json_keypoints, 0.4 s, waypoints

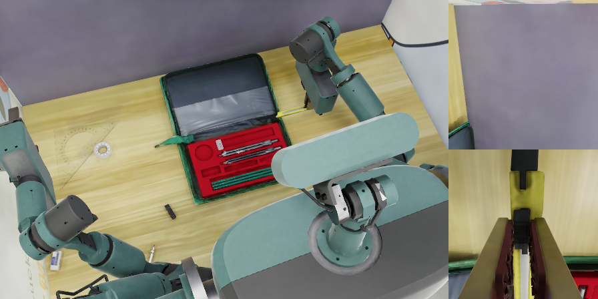R 468 -243 75, 0 -1 -100, -100 7 0, 7. L 456 391 338, 94 0 -35, 35 0 94, 86. Camera -129 213 1196, 43 -16 -89, -35 -94 0
{"right": {"points": [467.9, -242.2, 195.1, 481.2, -243.8, 75.1, 453.9, -241.9, 75.1]}, "left": {"points": [343.7, 390.8, 379.7, 474.6, 391.3, 387.9, 437.9, 391.1, 288.4]}}

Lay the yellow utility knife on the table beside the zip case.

{"right": {"points": [472.0, -328.3, 179.7, 482.6, -329.5, 59.7, 460.8, -327.8, 59.7]}, "left": {"points": [343.7, 390.8, 379.7, 474.6, 391.2, 388.0, 438.0, 391.1, 288.5]}}
